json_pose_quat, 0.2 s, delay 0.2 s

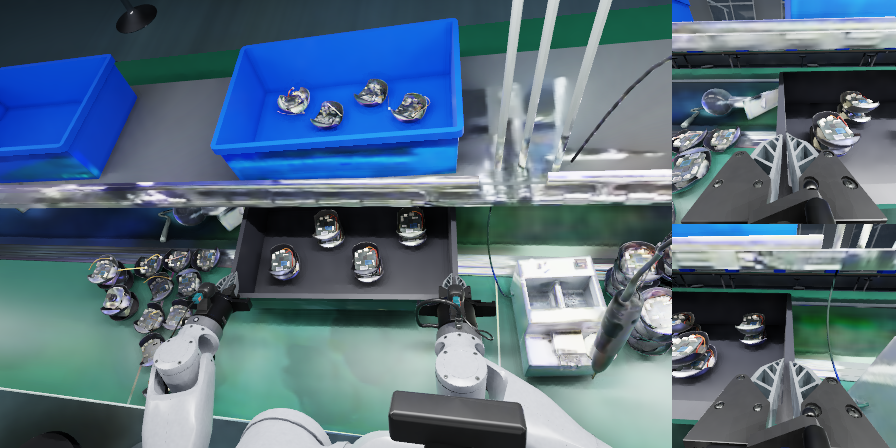R 395 7 126, 91 4 -40, 4 -100 0, 4. L 378 488 125, 92 3 -40, 3 -100 -1, 4. Camera 7 0 987, 49 26 -83, 14 -97 -22
{"right": {"position": [0.395, 0.007, 0.126], "rotation": [0.012, -0.837, -0.015, -0.547], "gripper": 0.004}, "left": {"position": [0.378, 0.488, 0.125], "rotation": [0.012, -0.837, -0.012, -0.547], "gripper": 0.004}}

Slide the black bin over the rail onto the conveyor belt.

{"right": {"position": [0.400, 0.006, 0.126], "rotation": [0.008, -0.837, -0.013, -0.547], "gripper": 0.000}, "left": {"position": [0.386, 0.487, 0.128], "rotation": [0.009, -0.836, -0.014, -0.549], "gripper": 0.000}}
